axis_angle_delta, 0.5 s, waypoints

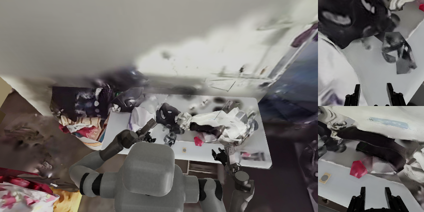R 273 -395 124, 79 24 -57, 30 -95 0, 38. L 362 22 85, 40 -46 -79, -74 -67 1, 52. Camera -103 -25 1227, 53 1 -85, 5 -100 2

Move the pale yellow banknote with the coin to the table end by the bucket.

right position: 0.0 0.0 0.0; gripper: 3.8
left position: -4.5 -16.7 -3.1; rotation: 0.36 0.15 -0.92 33.7; gripper: 5.1
